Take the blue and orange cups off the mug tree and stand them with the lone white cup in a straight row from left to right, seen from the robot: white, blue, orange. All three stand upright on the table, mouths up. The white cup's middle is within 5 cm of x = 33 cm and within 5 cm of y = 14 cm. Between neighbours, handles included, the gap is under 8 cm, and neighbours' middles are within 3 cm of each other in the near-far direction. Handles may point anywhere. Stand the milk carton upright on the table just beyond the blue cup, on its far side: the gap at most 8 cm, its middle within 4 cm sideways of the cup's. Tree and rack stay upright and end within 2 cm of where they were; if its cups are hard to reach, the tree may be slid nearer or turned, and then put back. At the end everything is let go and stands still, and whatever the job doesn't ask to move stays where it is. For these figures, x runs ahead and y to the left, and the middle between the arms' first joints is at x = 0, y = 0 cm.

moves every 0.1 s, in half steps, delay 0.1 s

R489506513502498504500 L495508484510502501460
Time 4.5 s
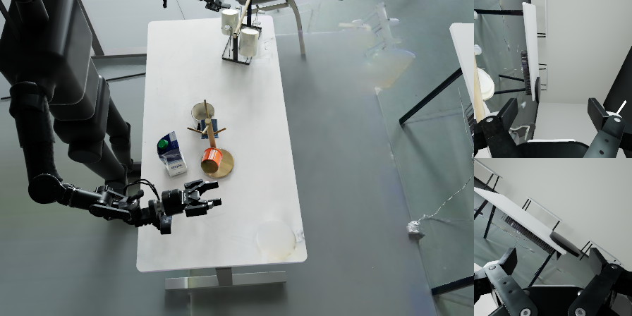C563 R494777367598494519512444418089e370759363 L502786579596501471502400503089e386759590

R476512527506498508500 L490516467518504503460
R451520553511496519500 L476534433538510506462
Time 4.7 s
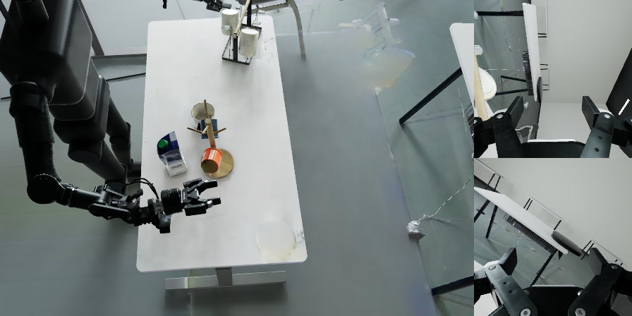C563 R492778370598497519514446417089e368758362 L501788576595504470503400497058e385758591

R432528574516494527500 L467548408554514507482
R419534592518492531500 L460554388560522507493
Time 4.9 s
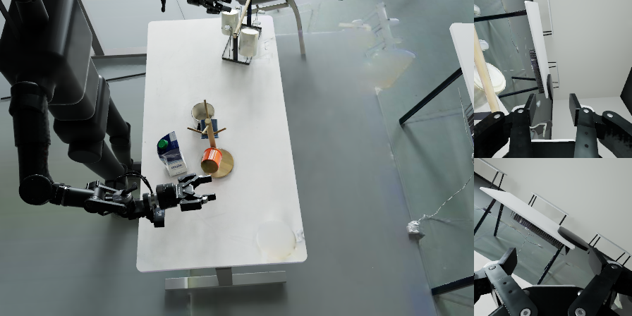C563 R485781377598504521520453414089e363754360 L498793567594513468505403477041e384757593

R415536593520494533500 L461556384562524506500
R412536595522494535500 L463550382560528503500e512492497
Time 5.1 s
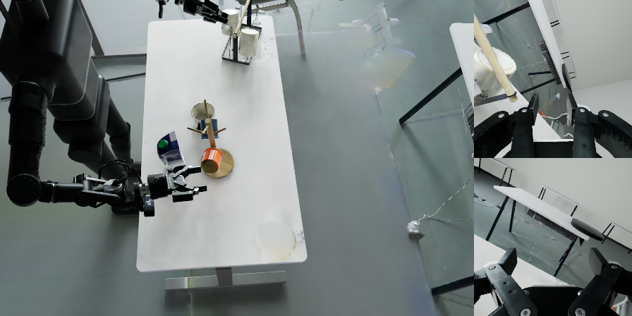C563 R477785386596514523527462411089e358748358 L494800556591523465505411455040e384755593

R414534597520494535500 L461550380560530503500
R416538595518496533500 L463552378560534501500
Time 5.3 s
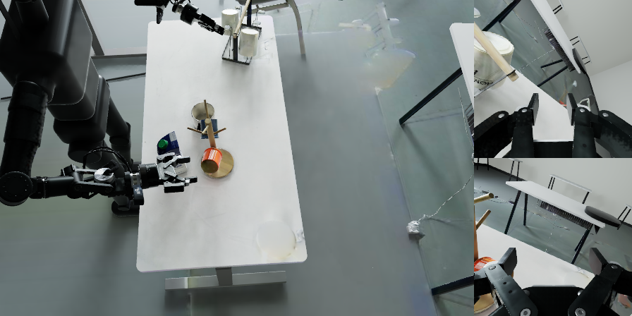C563 R468788396593524526532473409089e356743357 L490806544586533462501424435040e386754592

R416542595518496533500 L463552376558538501500
R417550593516496533500 L465548376556540499500
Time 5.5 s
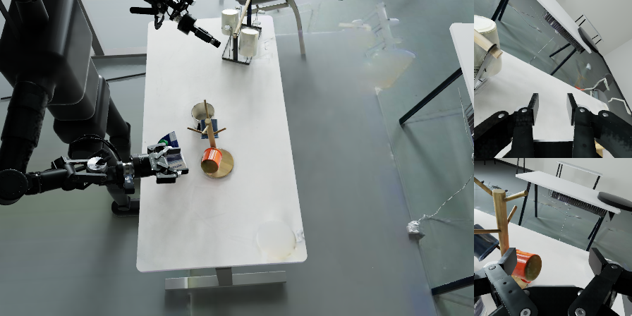C563 R460792405590533529535483408089e354741357 L486812533581543460492440420040e391754590

R419556594512498531500 L463548374556542497500
R425558588511498527500 L463548374554546499500
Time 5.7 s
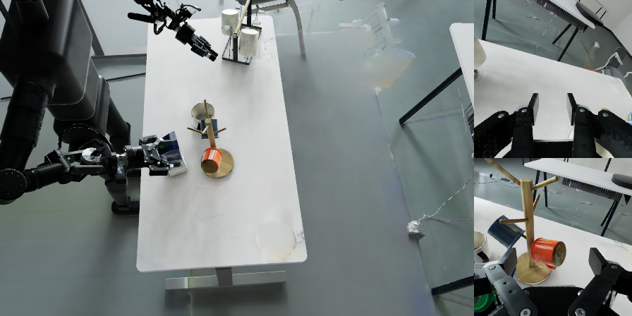C563 R452798414586542530537491408089e353742357 L482818522575552459480459411040e396753585

R431556586511498525500 L463548372552548499500
R452544561507500516500 L467546378548548497500
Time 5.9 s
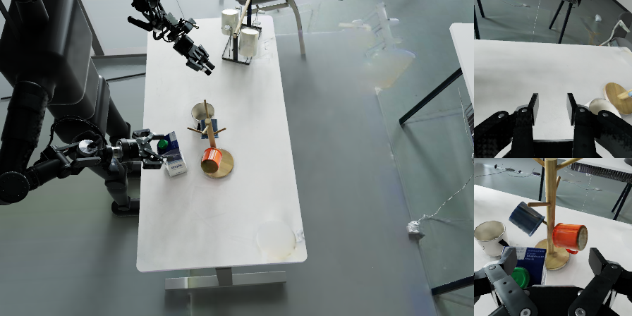C563 R444805422581549532538497408089e352747358 L478824510568561458465476409040e402753579

R469528544505498510500 L467546382546548497500
R487514519 L477532413532534498500
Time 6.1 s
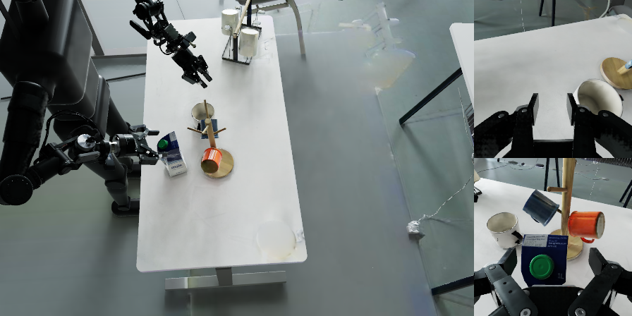C563 R441808427579551533539500408089e352751359 L474829499561568459450492414040e408754571

R496502506e483520509 L484518437520524497500
Re484516507 L494508472510512499500
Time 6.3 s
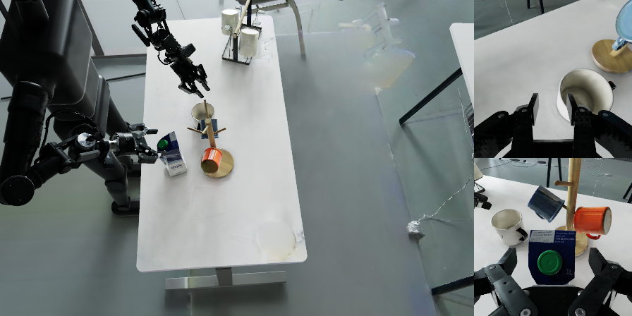C563 R441808428579552534539500408089e351753360 L472831493558570459443499418040e411754566

L499500488
hold
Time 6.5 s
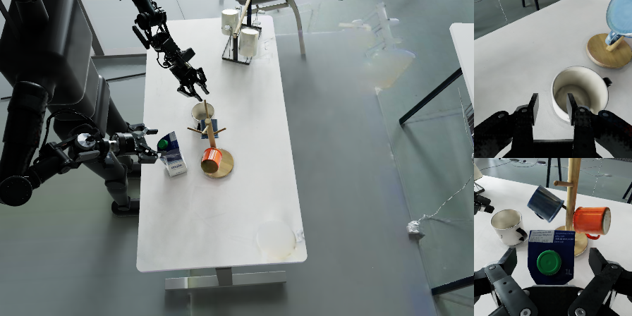C563 R441808427579552534539501408089e350754360 L472832492557571458441500419040e411753564

hold
hold
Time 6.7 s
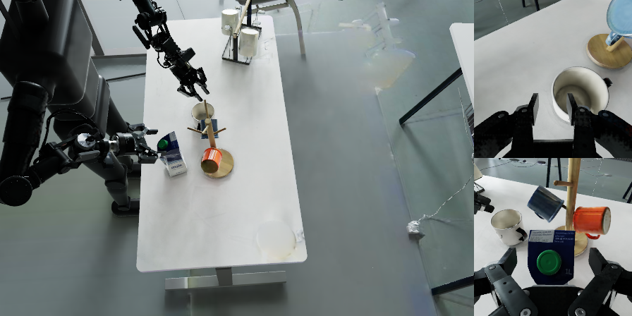C563 R441808428579552534539501408089e350754360 L472832492557571458441500419040e411753564

R506508504 L506508496
R514516507 L510516493
R525534513 L517534485
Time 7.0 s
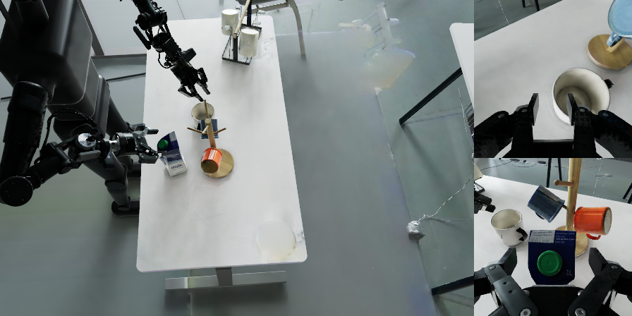C563 R442810428579552534539501408089e350757361 L474833491557571458441500419040e412754562

R535546516e512566531 L523546479
R535546516e512562533 L521544479
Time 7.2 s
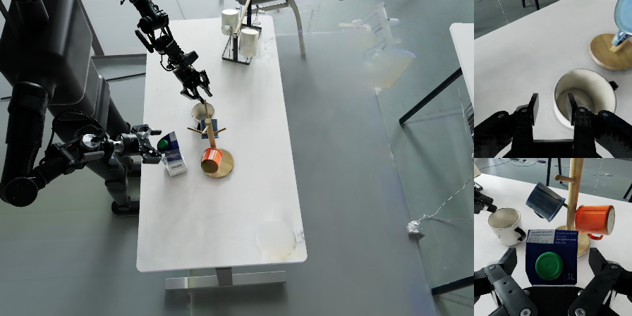C563 R445814430579552534540500408089e352762364 L476837489557571458441500419040e412757559

R531538514 L517536481
R519524511500502500488 L509522488500500500473
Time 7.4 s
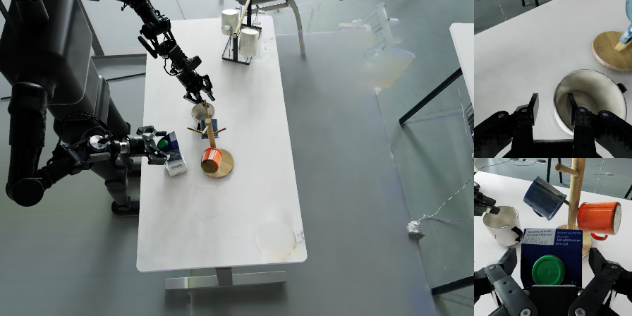C563 R448818431579552534539500408089e353767366 L479840488557571458441500419040e412759555

R512514507500500500488 L502514492500500500473
R506506502500500500480 L500506496500500500476
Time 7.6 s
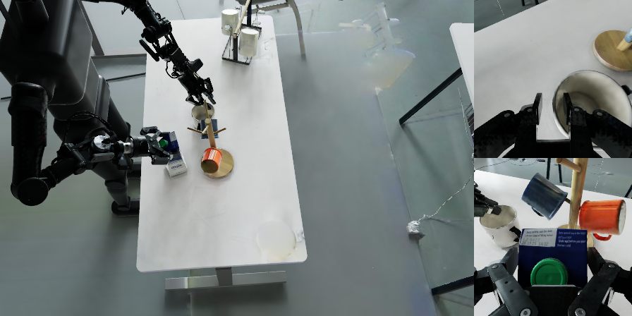C563 R449820432579552533539501408079e354769367 L479842487557571458441499419017e412760553

R502502500500500500487 L500502500500500500489
R502494502500500500460 L500496504502500500489
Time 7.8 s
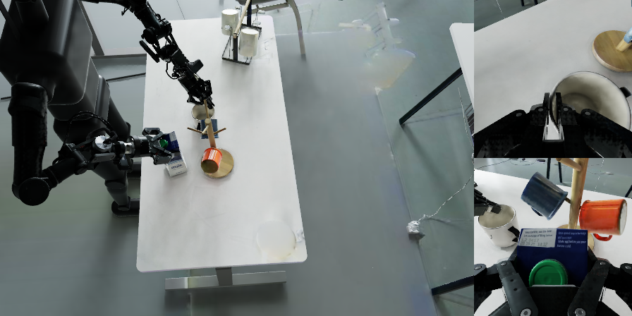C563 R450820432579552533539501408072e354769368 L479842486557571458441499419010e412760553

R502488504500500500460 L498490506502500500490
R506470508500500498460e498508506 L495470512500500500491
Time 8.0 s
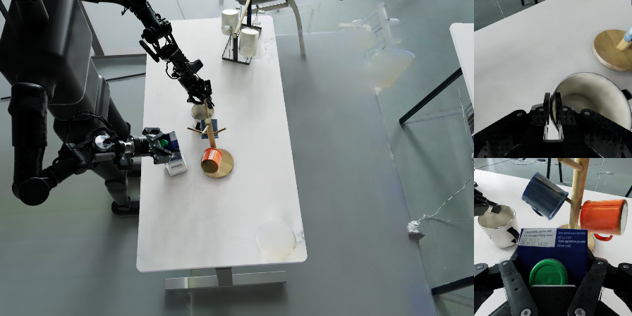C563 R450819432579552534539501408071e354769368 L478841487557571459441500419010e412760554

R509456513500500498460e502510508 L493454516498500498491
R509458515502502498460 L497454516
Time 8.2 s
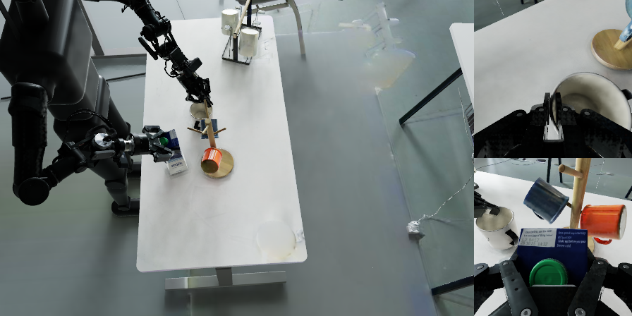C563 R450815433579552533539500408071e354770368 L477837488557571458441500419010e412757557

R507466512 L499466514
R506482508 L502480508
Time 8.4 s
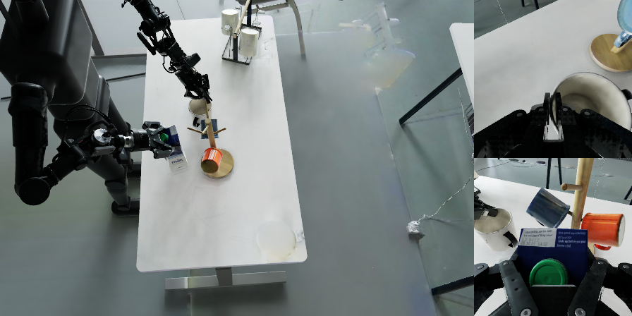C563 R451812435579551533538501408071e355771369 L476834489557571458441500419010e412755559

R504492504 L504490502
L502496500
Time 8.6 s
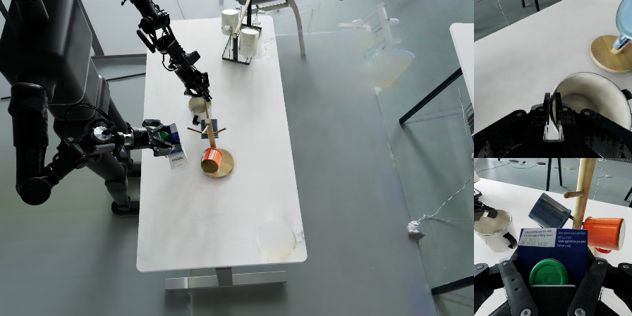C563 R451811435579551533538501408071e355771369 L477834490557571458441500419010e412755560

L502496500
L502496498
L502496500
L502496500
L502496500
L504496500
L504496498
L502496498
L502496498
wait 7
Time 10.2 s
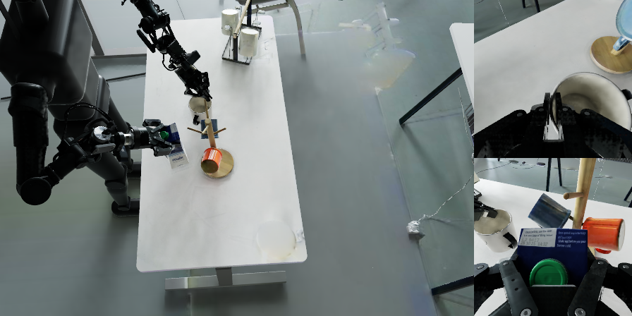C563 R451811435579551533538501408071e355771369 L477833490557571458441500419010e412754561

R497502516500492500490 L489496513500506500491
R494504534500484500490 L479492525500514500491
R498508566498472500490 L459488560502526500491
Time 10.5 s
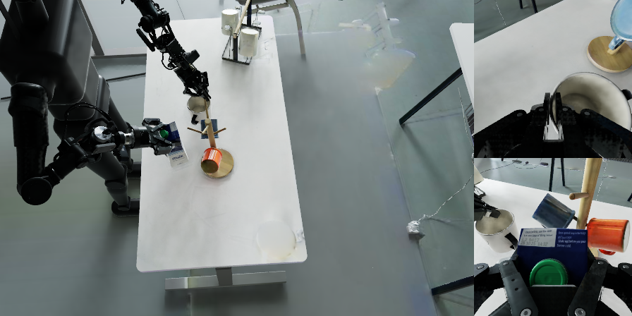C563 R450811439577551538543501410071e357771369 L474832491555570455437499422010e412753564

R505508592498464500490 L443482583502534500491
R524502610500462500490 L436490607502532500491
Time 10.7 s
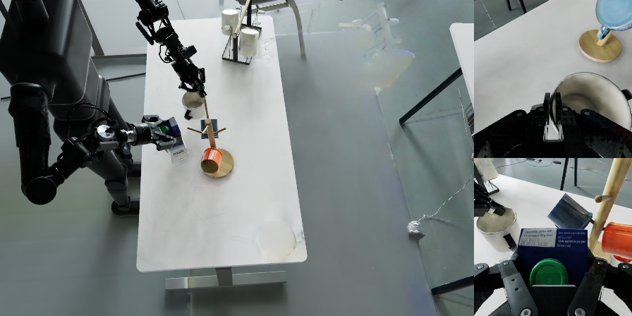C563 R450813448571552547555501416071e362773370 L468831497548570448427499432010e409749571

R540498612500466498490e608512534 L436496611502530500491
R554494611500472498490e616506545 L439514615502522500491
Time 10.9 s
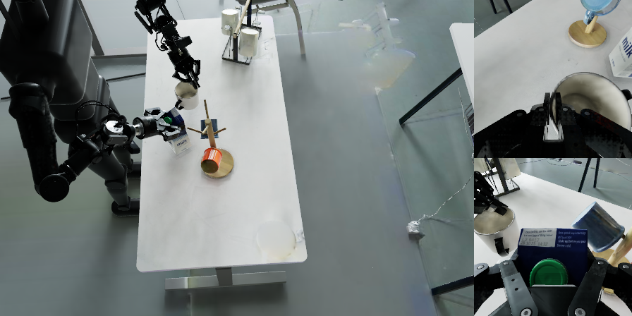C563 R454813459565552555564501424071e372774374 L461830507541570442419499441010e404745579

R558494609500474498490 L447524615502516500491
R564492608500480498490 L459542596502508502491
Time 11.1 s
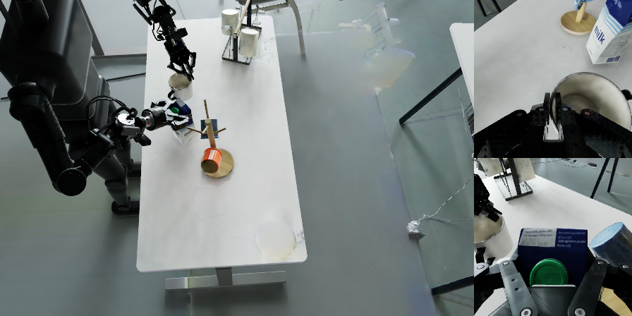C563 R459813470560552561571501430071e383775379 L455831517537570439415500448010e400743585

R564496606500484498490 L474550577504502502491
R562498608500488498490e589486585 L484546541
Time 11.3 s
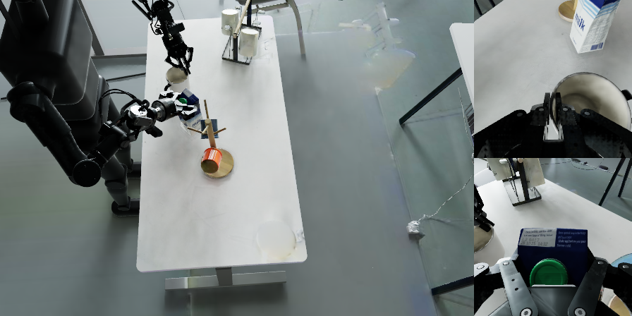C563 R466813481556552565575501434071e392775387 L453836525537570439414500449010e398744587

R560502608500492500490e583478589 L491540520
R549510587 L496528502
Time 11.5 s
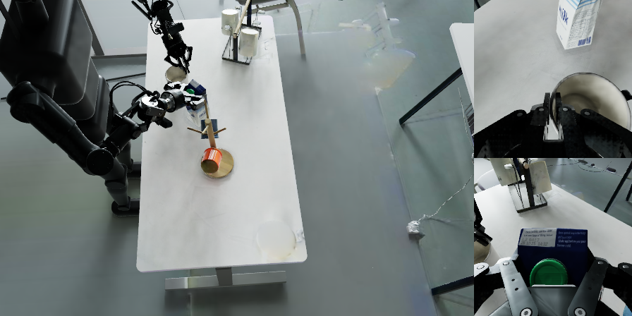C563 R472813491554552566577501436071e400774396 L453839527537571440415501448010e397746587

R536518568 L494520500
R518528535 L496510500
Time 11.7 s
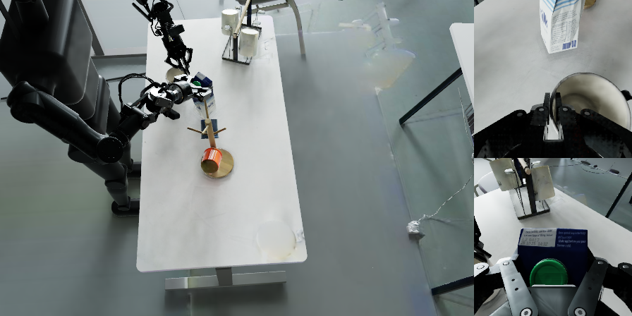C563 R475815498554552566577501437071e404773403 L453841527537571440414500448010e398747586

R507528514 L496506502
R502524500e508492502 L496504502
